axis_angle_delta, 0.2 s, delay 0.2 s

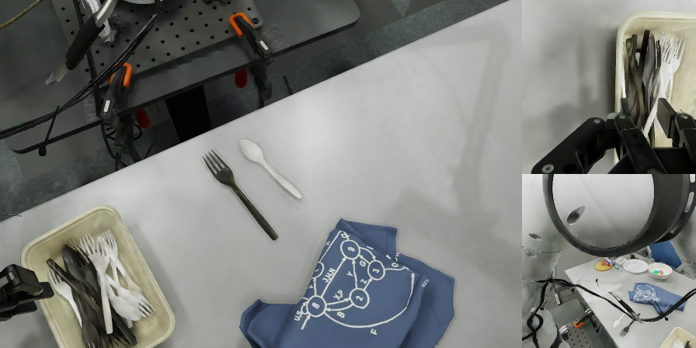R 427 -321 87, -4 44 -90, -13 89 44, 32. Camera 628 -82 808, -31 14 -94, 41 91 0

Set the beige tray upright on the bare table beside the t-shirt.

position: 0.2 -2.1 -0.3; rotation: 0.74 0.67 0.02 2.7; gripper: 3.3
